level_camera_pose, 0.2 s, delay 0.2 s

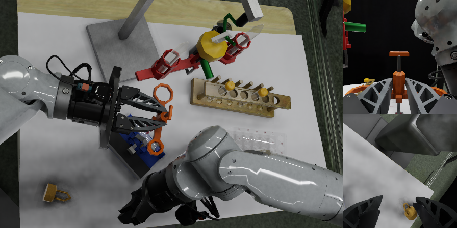R 226 808 40, -33 91 -24, -65 -41 -64, 48. L 249 692 190, 99 -8 -14, -14 0 -99, 16. Camera 924, 35 90 26, 93 -37 0
R556702260467591476435459436048 L562673298599492486486500401016

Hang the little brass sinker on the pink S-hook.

R551704261467593482443466426049 L562673298599492487487500401000
